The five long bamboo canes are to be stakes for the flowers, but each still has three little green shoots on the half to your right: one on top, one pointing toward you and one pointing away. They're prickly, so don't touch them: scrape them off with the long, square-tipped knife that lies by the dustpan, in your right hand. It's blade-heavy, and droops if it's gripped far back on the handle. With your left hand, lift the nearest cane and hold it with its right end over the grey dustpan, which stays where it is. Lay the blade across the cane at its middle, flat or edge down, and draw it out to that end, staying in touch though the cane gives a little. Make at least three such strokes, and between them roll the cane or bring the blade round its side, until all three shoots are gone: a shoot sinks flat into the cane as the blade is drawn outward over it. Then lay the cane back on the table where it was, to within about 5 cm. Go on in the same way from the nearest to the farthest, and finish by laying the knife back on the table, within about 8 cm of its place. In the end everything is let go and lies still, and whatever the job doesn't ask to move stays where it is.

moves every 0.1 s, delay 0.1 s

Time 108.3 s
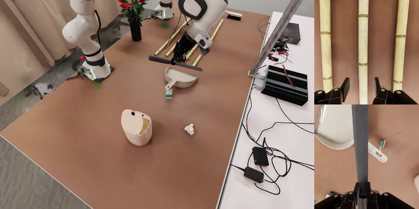C553 R517639422455589506510512401017e440548453 L587683606500600500411500547048e539536675

hold
hold
hold
hold
hold
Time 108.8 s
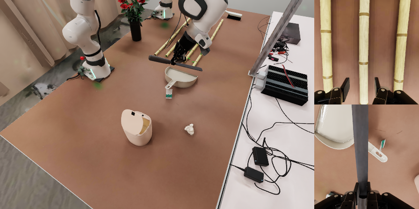C553 R517639422455589506510512401017e440548453 L587684606500600500411500546048e540536674

hold
L499508499
L499516500
L499525499
L500532498
L500530498
L500525498
L501518497
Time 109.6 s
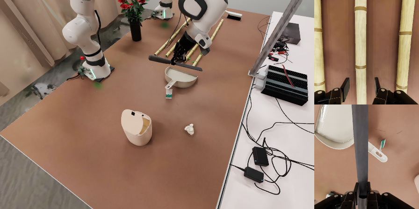C553 R517639422455589506510512401017e440548453 L586692607499600501412499547048e543539671

L502514497
L503508497
L502504497
L502502498
L502500498
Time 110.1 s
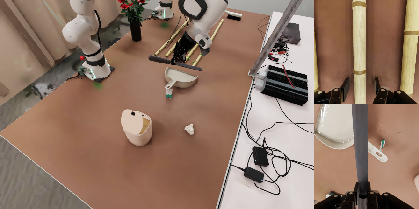C553 R517639422455589506510512401017e440548453 L586696607499600501412498547048e545541667

L502500498
L502500498
L501500499499499499460
L500501500500499500460
L500501501500500500460
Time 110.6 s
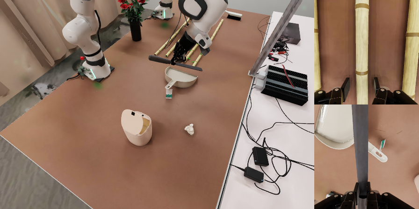C553 R517639422455589506510512401017e440548453 L587696606500600500411500546039e545541667

L500501502500500500469
L500501501500500500480
L500501501500500500480
L500501501500500500480
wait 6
L500486501
L500471501
R500499506 L497457499500499501490
R500498513500501499490 L494443496501499502490
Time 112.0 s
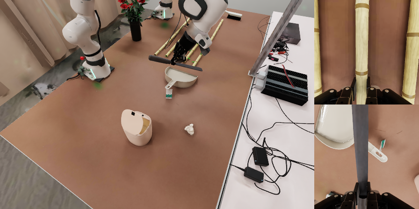C553 R517639422455589506510512401017e440548453 L587694606500600500411500546020e544540669

R500497520 L490434493501498502490
R499497517 L489445492
R498495525499501498490 L481450486501496504490
R497492533500502497490 L475455481502495507490
R495490541500502496490 L470454474503494509490
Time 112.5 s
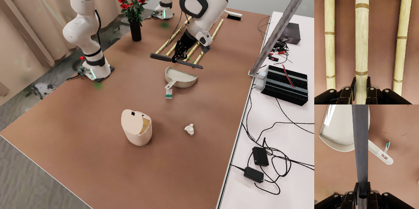C553 R519638429455589507509512401017e440548455 L586679604499600503410498544020e538535676

R493491534499502496490 L475462476502495507490
R491492535499502496490 L472463472503494508490
R490493538499502496490 L467465469503493509490
R491494543499502495490 L462464465504492510490
R491496534499502496490 L467470469503494509490
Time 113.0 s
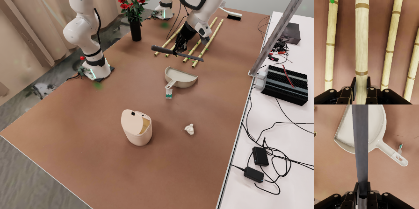C553 R520635443458590509507513401017e437545459 L579669596491599507407489536020e536535676

R491495536499502495490 L467471467503494509490
R491495537499502495490 L465472465504493511490
R492494542499503495490 L462471461505492512490
R491495533499502495490 L467475465504494510490
R491495535499502495490 L466474463504494511490
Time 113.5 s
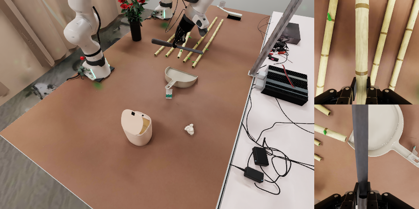C553 R521633457461592510505513401017e434542463 L571661587483598511406481527020e536536673

R491495537499502495490 L463472462504493513490
R492495542499503495490 L460469460505492515490
R492496532499502495490 L467472466503494512490
R492497534499503495490 L467473466503495514490
R492497537499503494490 L466473467504495516490
